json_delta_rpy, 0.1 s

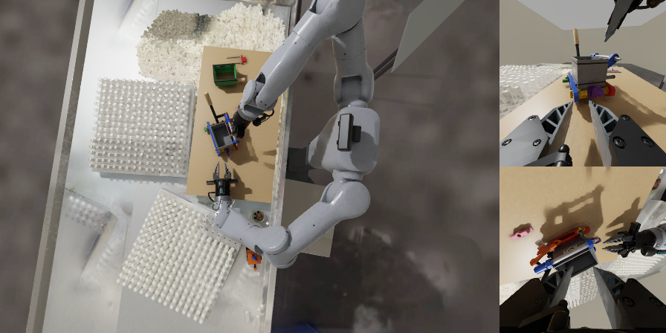R 426 -24 239, 40 33 -86, -7 94 33, 33. L 469 105 119, 18 -96 -21, -98 -19 0, 26. Camera 334 175 1167, 1 -7 -100, -99 -10 0

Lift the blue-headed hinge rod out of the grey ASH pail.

{"right": {"position": {"x": 0.9, "y": -13.5, "z": 0.3}, "rotation": {"roll": 4.9, "pitch": 2.6, "yaw": -5.8}}, "left": {"grip": 0.32}}
